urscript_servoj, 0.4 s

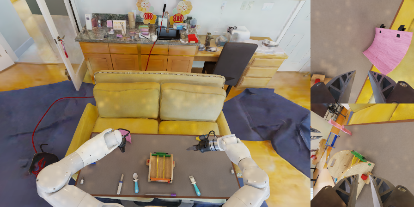R joints 1 -38 -34 -58 96 37 62, 488 -199 369, 8 81 -59, 44 -56 -70, 17. L joints -41 -28 51 -107 127 -43 27, 497 270 409, 42 -6 -91, 84 40 36, 22. Camera -59 54 1451, 67 1 -74, 5 -100 3
servoj([0.0217, -0.6606, -0.5969, -1.0205, 1.6804, 0.6463, 1.0892]) # right
rq_move(201) # right
servoj([-0.7108, -0.4916, 0.8969, -1.8653, 2.2213, -0.7586, 0.4754]) # left
rq_move(185) # left

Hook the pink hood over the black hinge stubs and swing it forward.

servoj([0.0210, -0.6629, -0.5985, -1.0210, 1.6777, 0.6453, 1.0888]) # right
rq_move(198) # right
servoj([-0.6682, -0.5065, 0.8622, -1.8888, 2.0287, -0.8214, 0.2617]) # left
rq_move(183) # left
